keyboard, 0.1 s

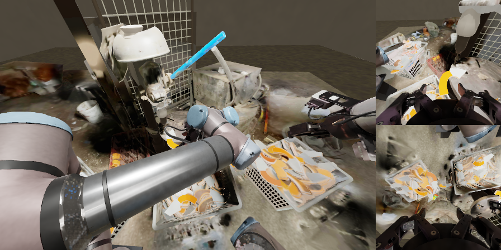R 388 329 281, 3 87 49, -100 0 7, 87. L -55 506 403, -66 72 22, 30 -1 95, 88. Camera 1016, -2 69 72, 100 3 0

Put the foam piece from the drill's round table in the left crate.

-
